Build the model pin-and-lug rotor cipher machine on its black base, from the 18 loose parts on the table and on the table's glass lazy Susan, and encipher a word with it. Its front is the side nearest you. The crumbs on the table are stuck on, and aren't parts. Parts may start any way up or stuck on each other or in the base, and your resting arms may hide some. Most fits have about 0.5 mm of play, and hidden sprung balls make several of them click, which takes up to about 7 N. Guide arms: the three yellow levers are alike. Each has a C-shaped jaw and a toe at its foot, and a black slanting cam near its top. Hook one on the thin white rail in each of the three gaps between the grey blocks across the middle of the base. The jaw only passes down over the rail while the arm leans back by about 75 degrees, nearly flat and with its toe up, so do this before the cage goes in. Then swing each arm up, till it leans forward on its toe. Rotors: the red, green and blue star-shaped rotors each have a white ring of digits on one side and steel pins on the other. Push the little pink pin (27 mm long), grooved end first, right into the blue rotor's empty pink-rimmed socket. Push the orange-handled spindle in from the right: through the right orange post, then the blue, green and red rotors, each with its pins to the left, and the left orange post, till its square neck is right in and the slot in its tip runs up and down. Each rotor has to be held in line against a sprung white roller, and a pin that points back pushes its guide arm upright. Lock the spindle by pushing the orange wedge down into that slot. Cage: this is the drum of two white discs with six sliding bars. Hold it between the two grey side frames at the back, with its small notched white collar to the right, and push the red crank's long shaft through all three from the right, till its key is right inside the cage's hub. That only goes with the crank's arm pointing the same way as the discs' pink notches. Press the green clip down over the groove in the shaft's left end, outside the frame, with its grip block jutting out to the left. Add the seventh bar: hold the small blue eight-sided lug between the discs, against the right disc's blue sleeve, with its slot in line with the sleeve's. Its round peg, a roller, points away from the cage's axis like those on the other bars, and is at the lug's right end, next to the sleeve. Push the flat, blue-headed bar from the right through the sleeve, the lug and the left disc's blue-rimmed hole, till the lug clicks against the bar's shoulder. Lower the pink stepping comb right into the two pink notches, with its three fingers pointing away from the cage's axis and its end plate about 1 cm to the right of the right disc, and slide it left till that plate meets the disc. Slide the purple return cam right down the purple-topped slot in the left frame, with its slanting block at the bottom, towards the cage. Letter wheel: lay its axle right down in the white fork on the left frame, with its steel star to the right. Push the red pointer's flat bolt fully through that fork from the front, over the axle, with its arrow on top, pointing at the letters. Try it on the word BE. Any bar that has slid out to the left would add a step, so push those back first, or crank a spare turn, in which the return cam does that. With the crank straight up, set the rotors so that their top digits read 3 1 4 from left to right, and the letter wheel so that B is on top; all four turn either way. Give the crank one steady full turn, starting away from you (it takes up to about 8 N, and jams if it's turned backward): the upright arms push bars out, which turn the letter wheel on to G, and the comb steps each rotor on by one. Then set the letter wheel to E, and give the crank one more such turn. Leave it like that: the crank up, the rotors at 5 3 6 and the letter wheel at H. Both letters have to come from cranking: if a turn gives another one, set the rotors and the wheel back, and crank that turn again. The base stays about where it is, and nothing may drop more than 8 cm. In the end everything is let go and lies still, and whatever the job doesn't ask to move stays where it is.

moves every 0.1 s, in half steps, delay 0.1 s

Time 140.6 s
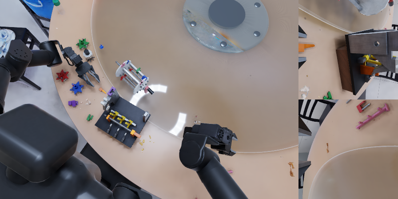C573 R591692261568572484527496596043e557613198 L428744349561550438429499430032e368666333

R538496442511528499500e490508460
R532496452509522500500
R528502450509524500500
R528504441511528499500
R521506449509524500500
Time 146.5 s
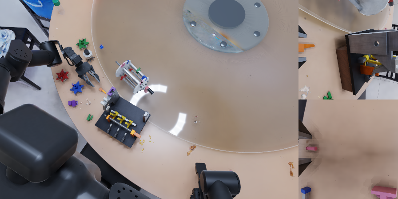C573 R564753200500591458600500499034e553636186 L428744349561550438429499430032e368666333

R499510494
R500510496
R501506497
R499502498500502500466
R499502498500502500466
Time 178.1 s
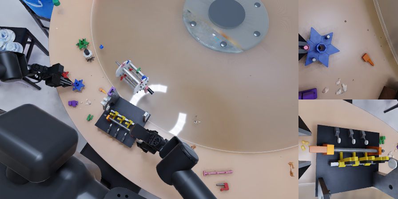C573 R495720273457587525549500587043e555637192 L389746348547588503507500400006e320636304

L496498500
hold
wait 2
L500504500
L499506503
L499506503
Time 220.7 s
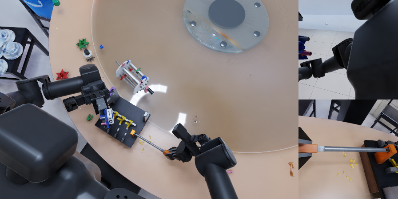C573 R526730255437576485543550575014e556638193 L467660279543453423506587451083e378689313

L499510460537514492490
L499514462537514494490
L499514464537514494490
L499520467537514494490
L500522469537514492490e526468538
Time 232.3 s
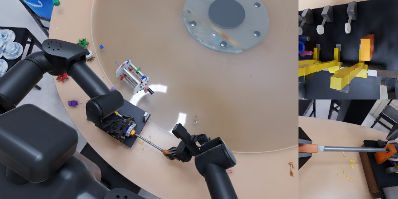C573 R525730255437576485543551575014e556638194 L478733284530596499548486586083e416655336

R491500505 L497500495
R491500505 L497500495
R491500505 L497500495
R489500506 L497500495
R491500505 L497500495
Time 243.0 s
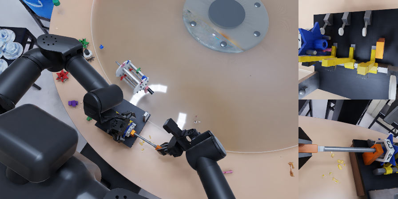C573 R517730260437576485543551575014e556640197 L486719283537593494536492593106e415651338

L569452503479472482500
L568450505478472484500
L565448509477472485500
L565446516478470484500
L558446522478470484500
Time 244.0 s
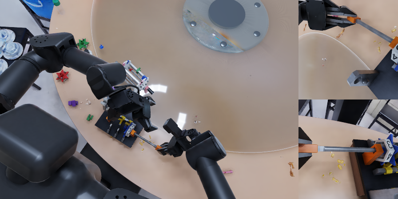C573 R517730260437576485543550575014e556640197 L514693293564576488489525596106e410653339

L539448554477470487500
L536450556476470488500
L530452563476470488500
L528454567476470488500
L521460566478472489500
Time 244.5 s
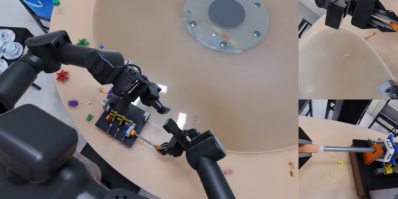C573 R517730260437576485543550575014e556640197 L523680309575565492469546583106e406655339

L515464564479474490500
L508476546486482494500
L507478548486482494500
L505474558482478491500
L503478553485482492500
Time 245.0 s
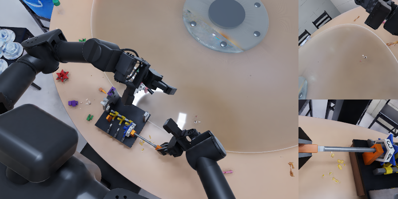C573 R517730260437576485543550575014e556640197 L526672323581559498458561567106e402657339

L500482552483482493500
L500480561480478492500
L497484556486480494500
L494486553486482494500
L491486561481480494500
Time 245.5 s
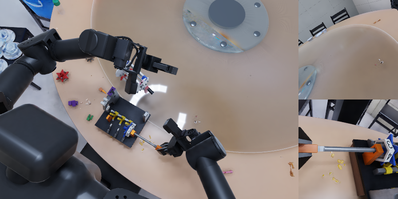C573 R517730260437576485543550575014e556640197 L526668337584554504452572551106e398658339

L492490558484482495500
L489492557484482495500
L484492565481478494500
L484494560484480495500
L482496557484482495500
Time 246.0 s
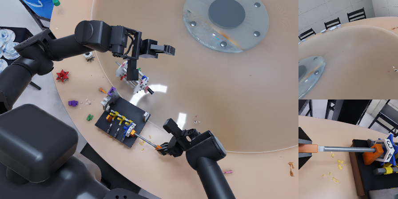C573 R517730260437576485543550575014e556640197 L522665354586551511448581529106e394660339

L479498563483480493500
L478500561483480493500
L476504558483480493500
L473504561483480493500
L471506558484482495500
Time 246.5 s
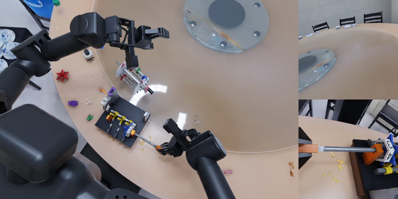C573 R517730260437576485543550575014e556640197 L517665368586548519450586509106e390662338

L469508557484482495500
L466510560481480494500
L467512558482480496500
L465514554484480495500
L461516554481480494500
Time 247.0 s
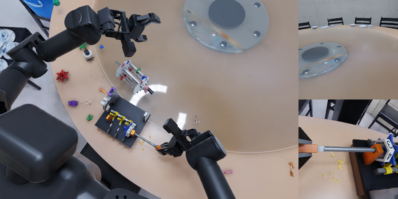C573 R517730260437576485543550575014e556640197 L508667384584547527455588485106e385664337

L459518555482482496500
L458518553484482495500
L455522553483480493500
L454524551482480496500
L453526549482482496500
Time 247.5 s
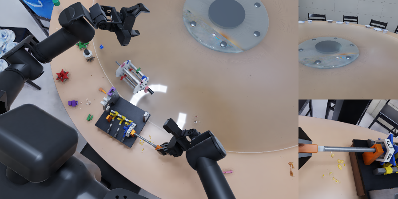C573 R517730260437576485543550575014e556640197 L497672397581548533463586465106e381666335

L452526547481482494500
L451530548481480494500
L449530545482480496500
L447532541482480496500
L444532540484482495500
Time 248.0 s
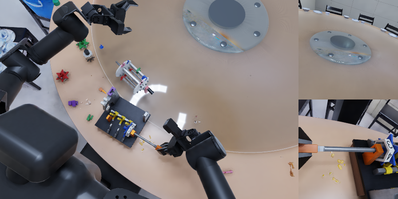C573 R517730260437576485543550575014e556640197 L485678408578550539474581448106e377668334

L445536537483482493500
L442538537481480494500
L443538534482480496500
L465522520490488498500
L464524518489490497500
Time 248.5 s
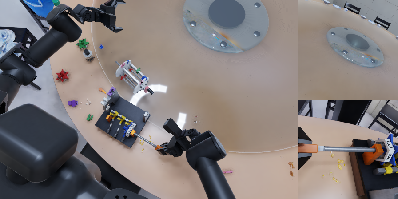C573 R517730260437576485543550575014e556640197 L472686416574552543486574435106e372670331

L455532521484486495500
L439542530482480496500
L464526517489488497500
L462528513489490497500
L452534516486486494500
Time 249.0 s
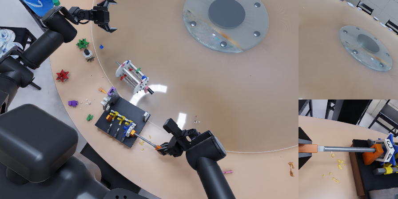C573 R517730260437576485543550575014e556640197 L462693421571554545497567425106e369671329

L437544521484480495500
L462528513489488497500
L462528509489490497500
L451534510486486494500
L438546514482482496500
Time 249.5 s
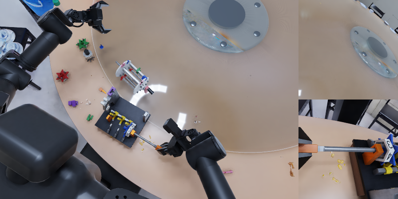C573 R517730260437576485543550575014e556640197 L450701425568556547510557418106e366673327

L462530509487488497500
L462530504489488497500
L452536502486486494500
L439548504484484495500
L460530505489490497500
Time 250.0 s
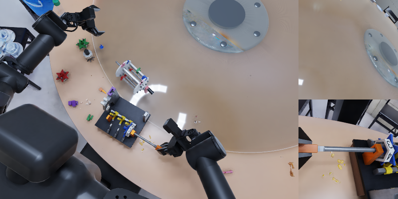C573 R517730260437576485543550575014e556640197 L437710427564560548522546414106e362675324

L460532501489488497500
L452538498486486494500
L440548497484482495500
L461530498489488497500
L461530495489490497500
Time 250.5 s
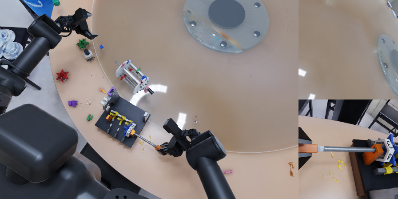C573 R517730260437576485543550575014e556640197 L426718427561562549534536413106e359676321

L452538494486486494500
L437550492482482496500
L461532493489490497500
L462530492491490496500
L452536486486484494500
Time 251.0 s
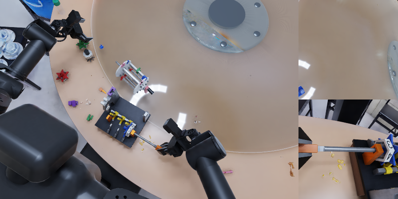C573 R517730260437576485543550575014e556640197 L414727425558565549546524414106e357678317

L440550484483482493500
L465530489489490497500
L464532487489488497500
L459534483487486493500
L451542480486484494500
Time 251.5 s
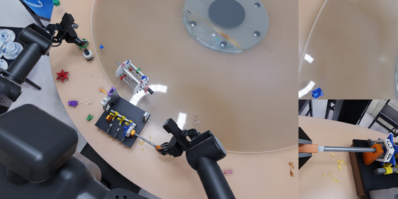C573 R517730260437576485543550575014e556640197 L403736422555568548557512419106e354679314

L465532484488488495500
L473524487491492496500
L477522487491492496500
L480520488494494497500
L486516489495496498500
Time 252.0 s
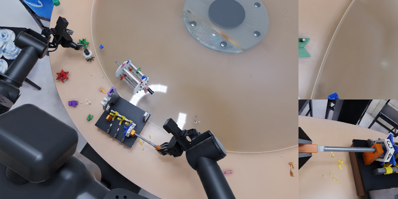C573 R517730260437576485543550575014e556640197 L396741419554570548563505422106e353680312

L486514491495496498500
L490510494
L492510493496496497500
L494510492
L494510492496498497500
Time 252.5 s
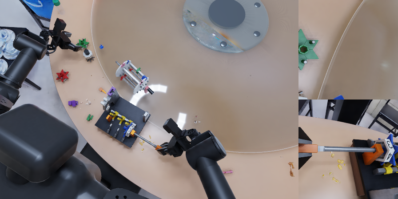C573 R517730260437576485543550575014e556640197 L393744418553570547565502424106e353680311

L493510495
L497506495
L500504496
L503500496
hold
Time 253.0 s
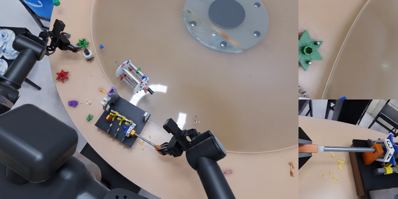C573 R517730260437576485543550575014e556640197 L392745417553570547566501425106e352681310

hold
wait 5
L504500498500498500487
L506500495500498500487
L503500496500500500489
hold
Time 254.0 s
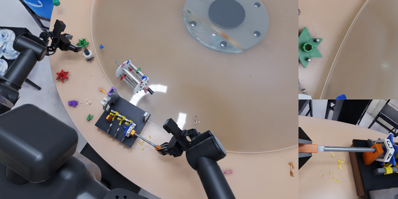C573 R517730260437576485543550575014e556640197 L393745416553570547566500425093e353681310

hold
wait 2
L511514512
L519526519
L525528518
L517520516
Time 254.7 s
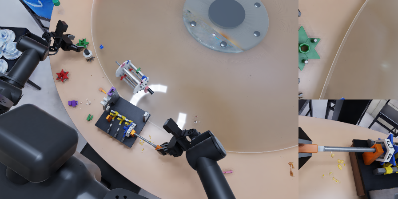C573 R517730260437576485543550575014e556640197 L395749419553571547566500425093e356681313

L515516512
L512514510
L511512508
L510510506
L509508504
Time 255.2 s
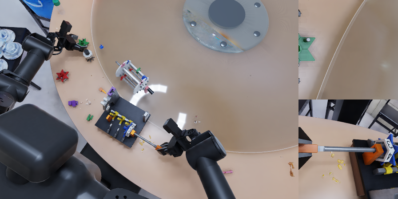C573 R517730260437576485543550575014e556640197 L398752422553570547566500425093e362681317

L509510504
L507510505
L509508504
L505504502500500500460
L503502501500500500460
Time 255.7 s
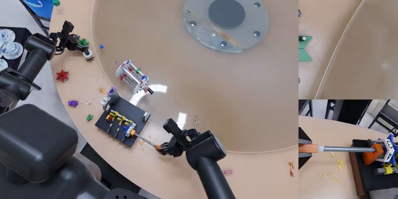C573 R517730260437576485543550575014e556640197 L399753423553570547566500425083e364681318

L500502500500500500460
L502502499500500500460
L502502499500500500460
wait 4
L500494500
L500486500
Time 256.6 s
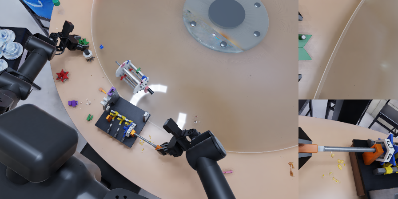C573 R517730260437576485543550575014e556640197 L400753423553571547566500425083e363681318

L498458501
L497436504
L498452505
L499482503
L498498501
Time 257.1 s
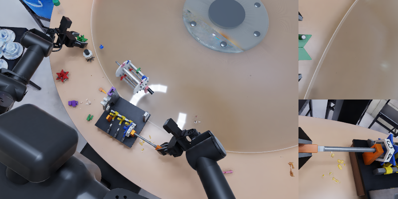C573 R517730260437576485543550575014e556640197 L400745422553571547566500425083e359680316

L499496503
L499496503
L499496503
L499496503
L499496503
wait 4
L533470508500506500490
L567440517499510503490
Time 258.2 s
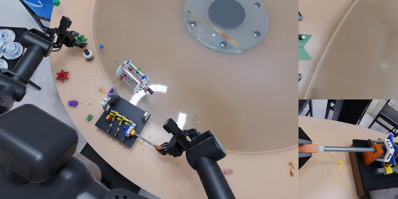C573 R517730260437576485543550575014e556640197 L403742424553571546565500424083e360680317

L582434510503512501490
L574452495502510499490
L568472483498510501490
L546480489500506500490
L545484483500506500490
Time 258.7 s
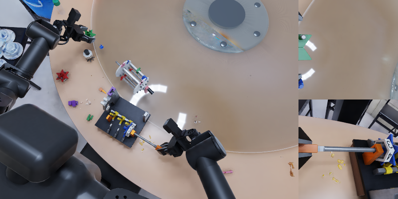C573 R517730260437576485543550575014e556640197 L418732423557571542559501419083e363679320

L553490472498506501490
L569484464500510500490
L544490477500506500490
L540498473500506500490
L548502462499506503490
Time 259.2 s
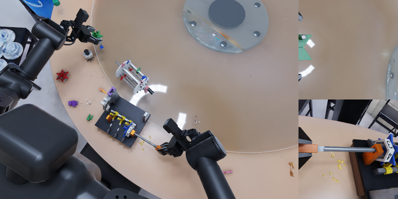C573 R517730260437576485543550575014e556640197 L429728417558571539556500417083e365681319

L562502450498510501490
L542502467500506500490
L533512463500506500490
L537520449498508501490
L547524438498510501490
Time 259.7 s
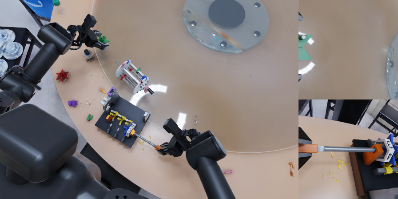C573 R517730260437576485543550575014e556640197 L442730405561571535549500413083e367684315

L529516460499506503490
L516524460498504501490
L510528459500504500490
L512534453498506501490
L509528461
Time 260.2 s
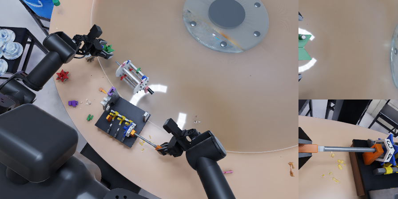C573 R517730260437576485543550575014e556640197 L446735396562572532546500411083e366687311

L508522469500504500490
L505514479
L501516493
L501520497
L500524496
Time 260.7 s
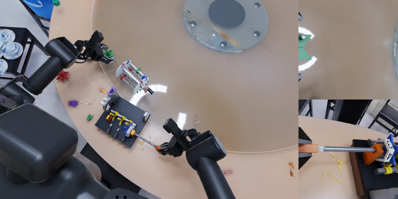C573 R517730260437576485543550575014e556640197 L447739393562572531544500410083e365689308

L500520496
L499514498
L499514498
L501516497
L501514497
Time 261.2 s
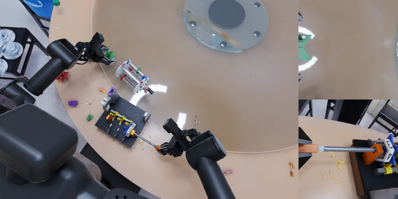C573 R517730260437576485543550575014e556640197 L447742393562572531544500410083e366689308

L501510497
L501508497
L501508497
L501506497
L501504497
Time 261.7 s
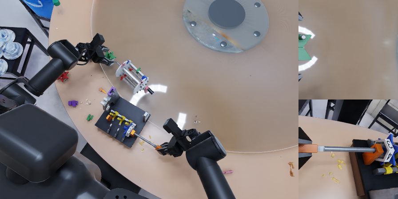C573 R517730260437576485543550575014e556640197 L447743393562572531544500410083e366689307

L501504497
L501504497
hold
L499502498499500503524
L499502498500500500524
L500502500500500500522
L498502501500500500508
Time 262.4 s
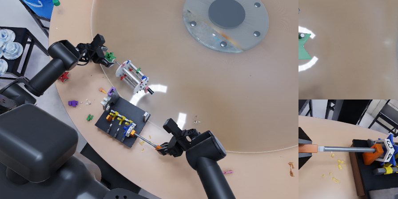C573 R517730260437576485543550575014e556640197 L447743392562572531544500410106e366689307

hold
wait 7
L490488494
L481476490
L474470489
L474470489
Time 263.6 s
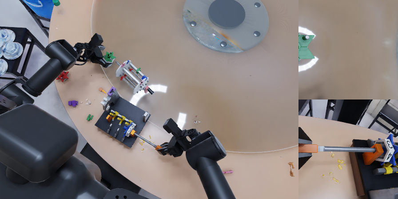C573 R517730260437576485543550575014e556640197 L443739391562572531544501410107e362689305

L460458501505488497500
L444446513510478493500
L442446514513472491500
L447454511513468491500
L461462502512468489500
